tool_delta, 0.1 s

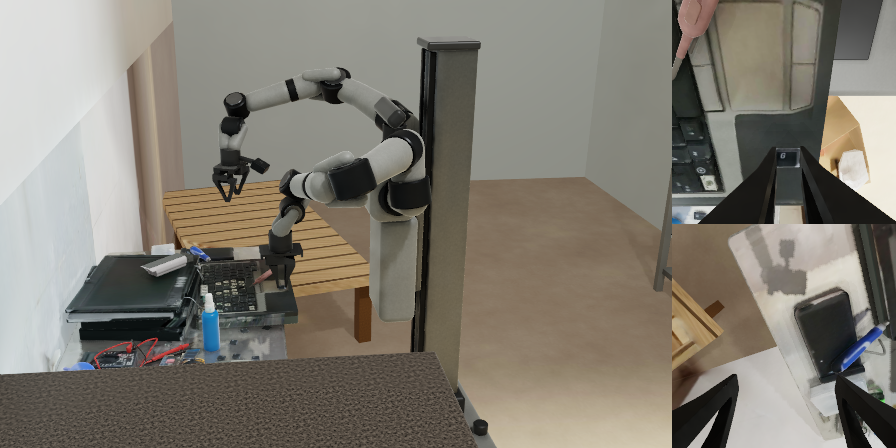R -293 678 2099, 0 100 0, -27 0 -96, 67. L -133 790 1744, 0 100 0, 99 0 17, 16. Base. Camera 855, 0 34 94, 100 0 0

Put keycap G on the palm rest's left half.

R500500500500500500501 L507504504499501500496 B500500500
